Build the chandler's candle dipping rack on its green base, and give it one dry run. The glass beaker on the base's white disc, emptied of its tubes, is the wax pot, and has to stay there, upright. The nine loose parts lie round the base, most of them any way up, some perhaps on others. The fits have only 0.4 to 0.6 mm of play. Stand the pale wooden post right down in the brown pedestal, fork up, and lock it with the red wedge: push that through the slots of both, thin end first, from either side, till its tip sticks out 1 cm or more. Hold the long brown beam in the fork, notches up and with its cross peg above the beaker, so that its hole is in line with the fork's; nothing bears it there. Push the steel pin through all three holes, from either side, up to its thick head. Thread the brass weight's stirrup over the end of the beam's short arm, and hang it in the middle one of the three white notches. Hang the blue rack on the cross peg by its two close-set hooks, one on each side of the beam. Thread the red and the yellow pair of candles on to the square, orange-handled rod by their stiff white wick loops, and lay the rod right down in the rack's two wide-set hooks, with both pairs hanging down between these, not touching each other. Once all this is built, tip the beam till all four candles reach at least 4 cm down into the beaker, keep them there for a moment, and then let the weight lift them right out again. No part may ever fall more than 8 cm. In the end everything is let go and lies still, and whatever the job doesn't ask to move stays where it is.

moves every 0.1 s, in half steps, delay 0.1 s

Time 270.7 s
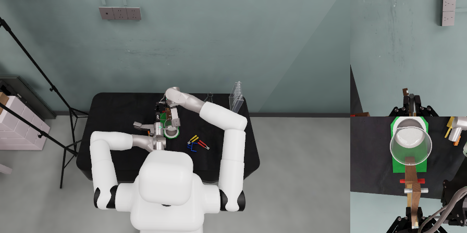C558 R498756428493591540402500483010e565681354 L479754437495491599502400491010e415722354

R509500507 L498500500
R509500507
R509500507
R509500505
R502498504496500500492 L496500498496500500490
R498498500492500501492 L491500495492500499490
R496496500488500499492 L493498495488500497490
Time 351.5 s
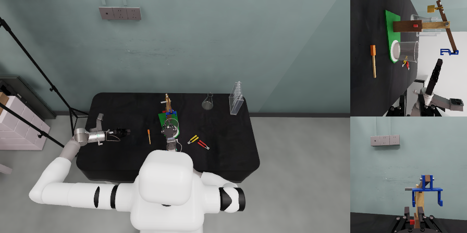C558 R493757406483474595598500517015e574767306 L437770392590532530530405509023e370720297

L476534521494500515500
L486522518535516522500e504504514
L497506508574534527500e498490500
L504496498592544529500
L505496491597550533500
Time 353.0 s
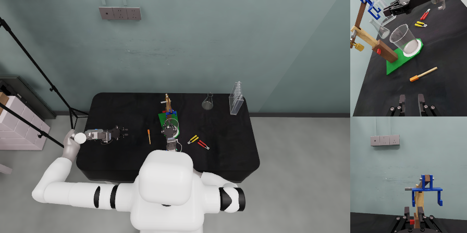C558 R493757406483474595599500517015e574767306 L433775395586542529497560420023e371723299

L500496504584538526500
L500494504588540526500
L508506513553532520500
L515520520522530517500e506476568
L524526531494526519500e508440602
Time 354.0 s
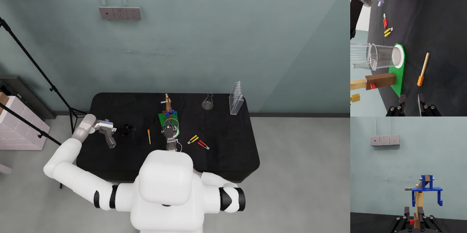C558 R493757406483474595599500517015e574767306 L444784401582556507449580468023e380715325

L499520542483524562500e621356636
L493516541488522564500e633372617
L497512539491520560500e617414583
L506514530492518549500
L523516519491516539500
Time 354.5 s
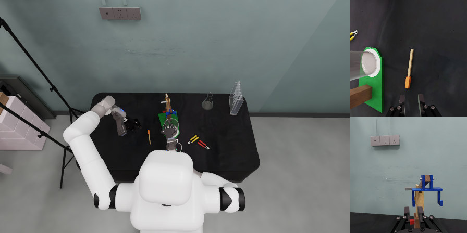C558 R493757406483474595599500517015e574767306 L448789407552584486417547470023e403693350

L534516518490516537500
L543516521494514535500
L537520522496514537500e572534528
L524514513499508522500e534534514
L533510510501504512500
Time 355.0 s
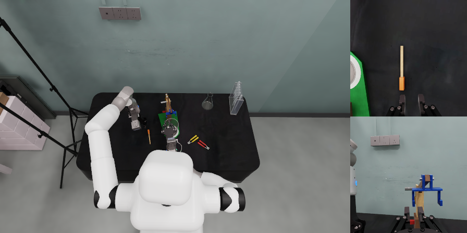C558 R493757406483474595599500517015e574767306 L454793411519595477403514479023e422696358

L526514511502504516500
L527514509502504514500
L517514508502502514500e521528506
L509508505501502508500e504528502
L520508502500500498500
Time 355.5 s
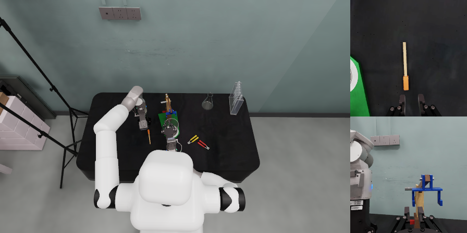C558 R493757406483474595599500517015e574767306 L459796413506597478402502482023e429700360

L506512503500500502500
L506514501500502504500
L510516499500502504500
L506512501
L504506502e500514500
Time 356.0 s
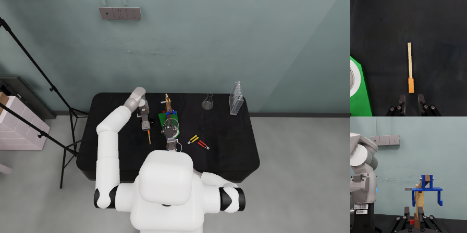C558 R493757406483474595599500517015e574767306 L461798414504597478402500482023e430703360

Le496510500
L506502499
hold
hold
hold
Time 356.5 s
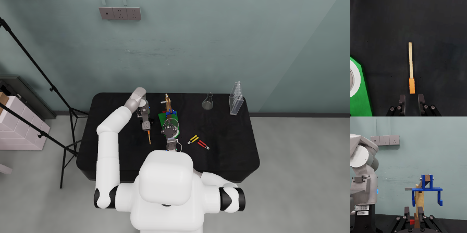C558 R493757406483474595599500517015e574767306 L461799414504597478402500483023e430705360

hold
L500516496500500502500
L499528492
L501524490498498500500
L499520492
L499520494
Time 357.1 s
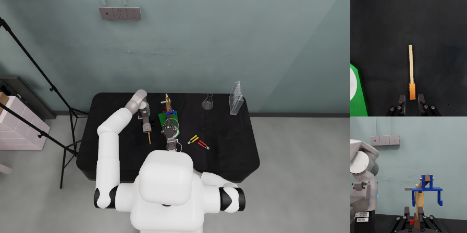C558 R493757406483474595599500517015e574767306 L461803412503597477402499482023e430706360

L500520496
L500518496
L500516496
L500510498
L500510498
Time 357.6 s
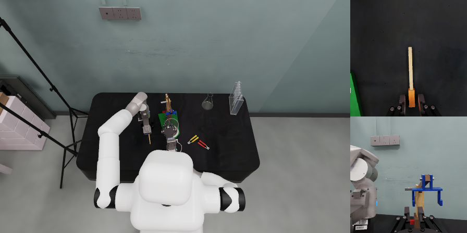C558 R493757406483474595599500517015e574767306 L461807411503597477402499481023e430709360

L502512498
L502510498
L502506500500502500476
L500502500500502500476e496510498
L500500500500500500488
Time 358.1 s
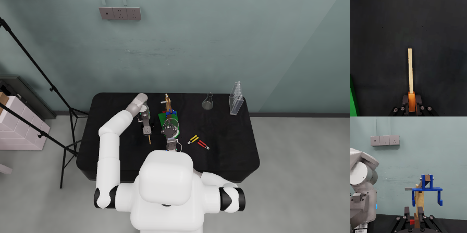C558 R493757406483474595599500517015e574767306 L461809411503597477402499482012e431710360

L502500500500498500490
L502500500500500500490
L500500500500500500490
hold
hold
hold
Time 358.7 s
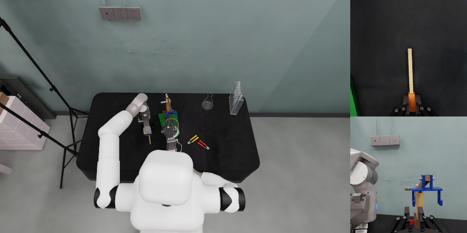C558 R493757406483474595599500517015e574767306 L461809411503597477402499482011e430711360

hold
hold
R502500500497494490523
R506500499494490483523
R514498498491484477515
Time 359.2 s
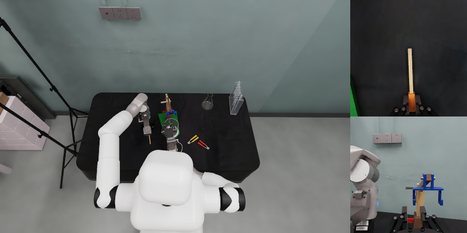C558 R494758406480476595598496520029e578766306 L461809411503597477402499482010e430711360

R514496498489480473500
R522496499490480471500
R522496497490480471500
R524498499490480469500
R524496499490480469500
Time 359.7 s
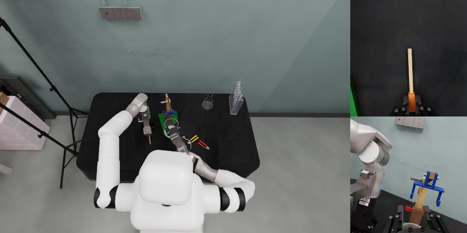C558 R497760405459495591589475539038e595757307 L461809411503597477402499482010e430711360

R526498499490480469500
R526498499492480471500
R528500501492480471500
R528504501490480469500
R530504500490480469500
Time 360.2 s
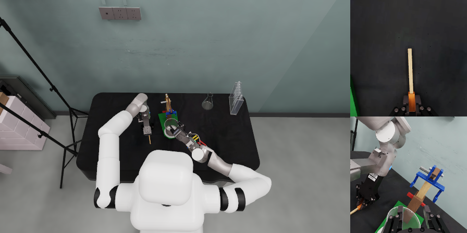C558 R502762404445515582572459556038e608745308 L461809411503597477402499482010e430711360

R530502500490480471500
R532506500490482469500
R532506502492480469500
R531508502492480471500
R535512504490482469500
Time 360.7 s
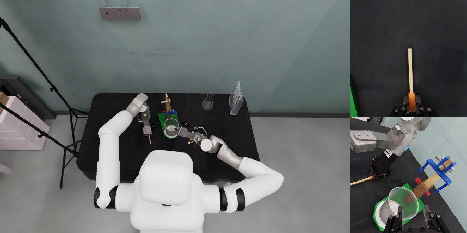C558 R509766401438543565543449574038e616731311 L461809411503597477402499482010e430711360

R532514502490480469500
R531512504492480469500
R533516504490482469500
R531516502490482471500
R531518502490480469500
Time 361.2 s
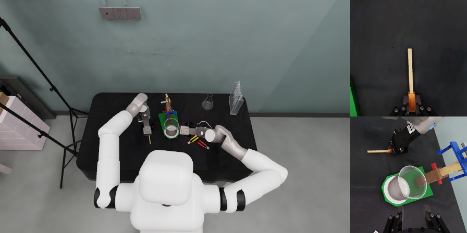C558 R517772400442566548513450585038e617723316 L461809411503597477402499482010e430711360

R528520501490480469500
R527518503490480471500
R524520501490480471500
R525522503490480471500
R522524501488478471500
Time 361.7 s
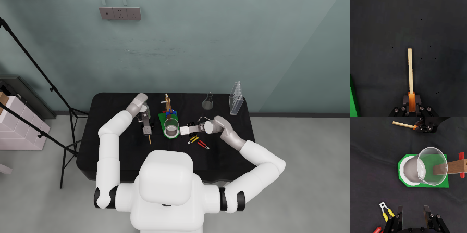C558 R524778399455583532487458590038e615719323 L461809411503597477402499482010e430711360

R524526501488480469500
R522526501490480469500
R520528502490480471500
R520532502488480471500
R520534500488478469500e458466549
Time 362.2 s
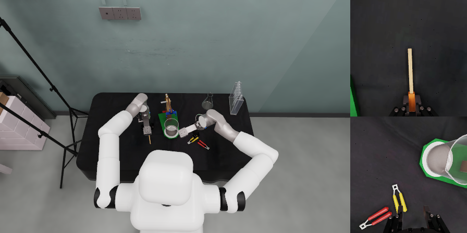C558 R532788397478596514458478588038e607715334 L461809411503597477402499482010e430711360

R518534500488478469500e456458550
R515516504496488480500
R509514505496492486500
R510520501494490485500
R506522499494490485500e469470526
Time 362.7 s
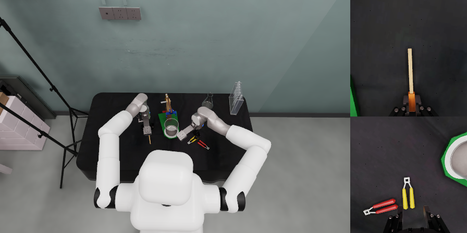C558 R536795397496600504443494582038e599710342 L461809411503597477402499482010e430711360

R504514502497494490500e475460523
R507508507501496492500
R505508505
R502512502500498496500
R504514502e483478512
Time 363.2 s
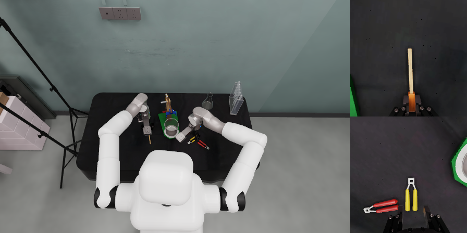C558 R537798397503600502440500580038e594705346 L461809411503597477402499482010e430711360

R502516498498496496500e481474512
R507504505
R500498504
hold
hold
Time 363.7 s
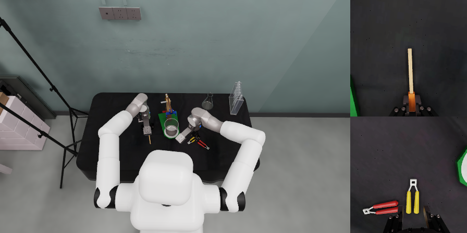C558 R537801396505600501438502579038e592703348 L461809411503597477402499482010e430711360

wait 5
R502516502502502502500
R502528504
R506526499
R504522500
R500522500e491492505
R502522498e491490505
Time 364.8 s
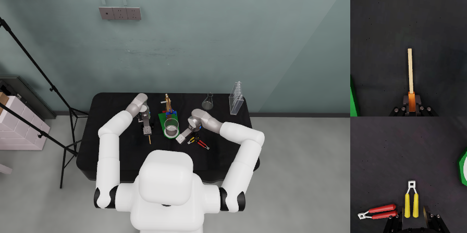C558 R537806397503600502439500579038e591704348 L461809411503597477402499482010e430711360

R504514502
R502514502
R500516500
R500518498
R500514498
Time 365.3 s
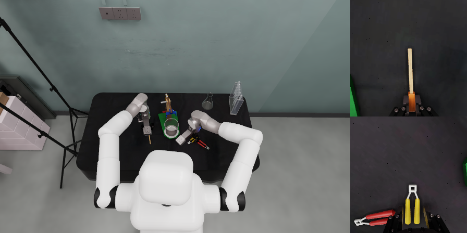C558 R538809397504600502439500579038e590704349 L461809411503597477402499482010e430711360

R502508498
Re498490502
Re498490502
hold
hold
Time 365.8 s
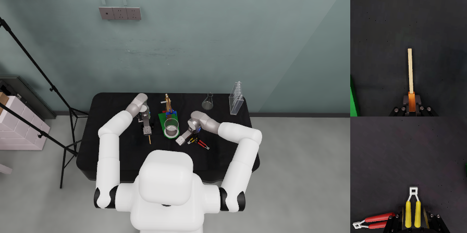C558 R538811397504600502439501579038e589704350 L461809411503597477402499482010e430711360

R500504500
R500504500
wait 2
R500508498
R500506498
R500504496500500502463
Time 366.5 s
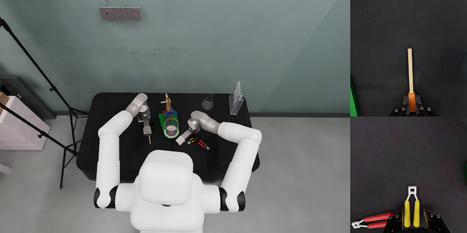C558 R538811398504600503439500579038e589704350 L461809411503597477402499482010e430711360

R502502496500500502463
R503500496498500500475
R502500496498500500475
R502500498500500500475
hold
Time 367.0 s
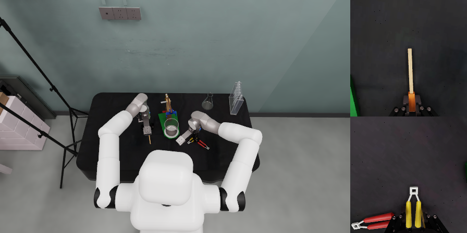C558 R538811397503600503439500579027e589704349 L461809411503597477402499482010e430711360

R500502498
hold
R500502500
R500500500
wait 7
R500486500 L502484500
R500472500 L502468500
R496458502499504510490 L506440499504492498490
R490450503498508518490 L509422495505482493490
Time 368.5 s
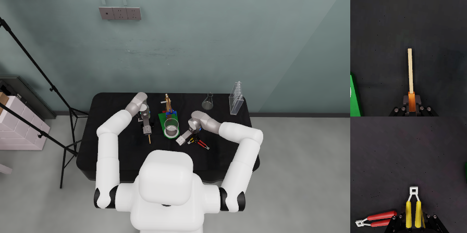C558 R538808396502600502439500579027e591703349 L461805411503597477402499480010e428707359

R490456503499510524490 L511416491505478491490
R488466503499510526490 L513422488503476492490
R492474501499508522490 L513436488503478494490
R490474499499508524490 L515436488503476494490e463444478
R486472498498510531490 L518432484503472492490e463440474
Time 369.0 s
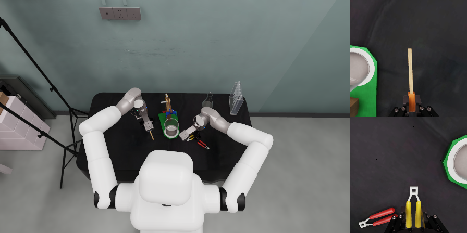C558 R535800396482598501447490584027e599701343 L464788408514597482409506459010e414693355

R492476499497510525490 L509446489503478494490
R490476499497510525490 L510448487501476494490
R483472496498510531490 L516438482501468494490
R492480499498508520490 L512452486502480496490
R492478497497510523490 L516452484500480496490
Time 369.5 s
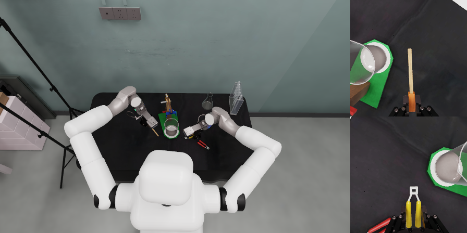C558 R532793395459591500458481589027e607703336 L467773405523597488422511438011e406682349

R479466496496512533490 L520444479497468494490
R486466498496514537490 L524432479499464494490
R483468496498514534490 L523434477500464496490
R485470494496516535490 L525438477498464498490
R481466492496514537490 L523444477496464498490
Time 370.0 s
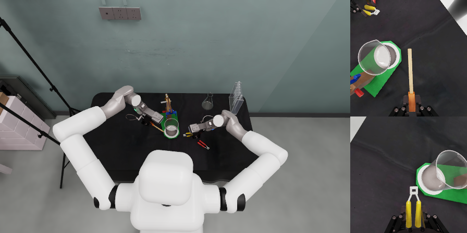C558 R527786395437578503473474593027e612706330 L472761400529596494443512419011e400676343

R483468494496514537490 L522452479494464501490
R483470494496514535490 L520458479493464505490e510464485
R483472494496514535490 L520466483493466507490e517466490
R481472492496512535490 L516474486493468507490
R481472492494512535490 L513484488493474505490
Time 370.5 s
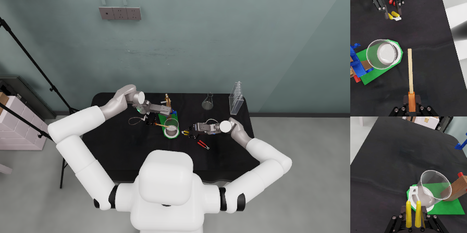C558 R521777393415551511496473596027e617711323 L477749394528596497478503403011e401668339

R479470494494514537490 L511488491495480505490
R479472494496514535490 L507494495496490502490
R479476490496514535490 L504496500
R477474493496514537490
R477476493494512537490 Le508490497
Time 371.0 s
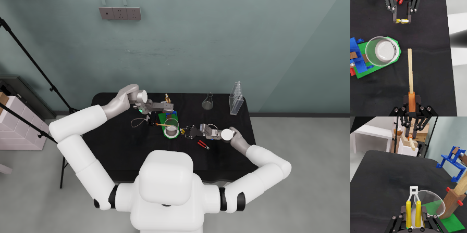C558 R515769392405521522517479596027e618716319 L478747393526597496490499401011e403666339

R475476493494512535490 Le508488497
R475478493496514535490
R473476493496514537490
R471478491494512537490
R471480493496512535490
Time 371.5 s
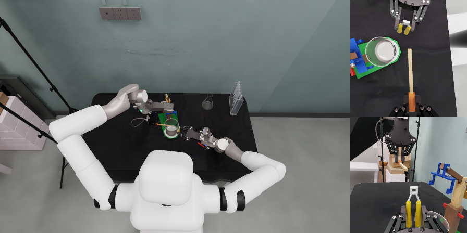C558 R509762391406490534535491593027e615724319 L478747393526597496490499401011e404665339

R473480495496512535490
R473484497496510531490
R476490499497508523490e477546493
R482492500498506516490e482542488
R490494501499506512490
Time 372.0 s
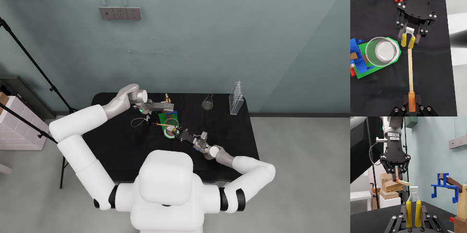C558 R503757390415469542543504590027e609734320 L478747393526597496490499401011e404665338

R490494501501504508490
R486494504
R486494504500502504490
R486494504e489524489
R492496501e492524483
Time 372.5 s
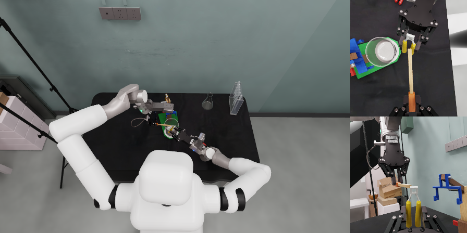C558 R499757391418465545545507589027e607739320 L478747393526597496490499401011e404665338

hold
hold
hold
hold
hold
hold
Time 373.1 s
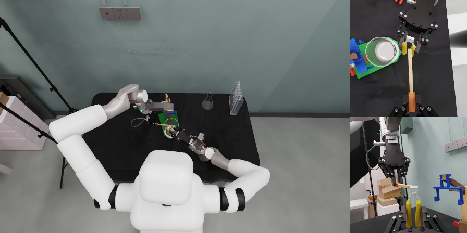C558 R499756391418464545546507589027e606741318 L478747393526597496490499401011e404665338

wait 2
R494500501500500502490
R490500501
R488500501498500502490
R488500503
R486500504e491518491
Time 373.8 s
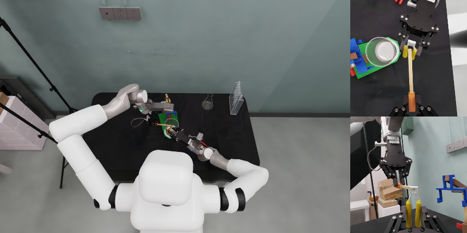C558 R497756391419463545545508589027e605742318 L478747393526597496490499401011e404665338

R486500504498502502490e491520489
R494500503
hold
R500500502
R502498502
